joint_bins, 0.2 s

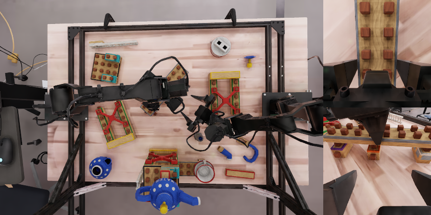R joints 16 105 33 36 45 27, 10 -64 59, 51 75 -43, 83 -56 -1, 79. L joints 7 120 92 -55 -6 139, 76 39 64, 13 -11 -99, -66 -75 0, 63. Camera -2 8 850, 0 5 -100, 0 -100 -5

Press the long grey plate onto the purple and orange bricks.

128 128 128 128 129 129 255 128 128 126 130 128 128 155
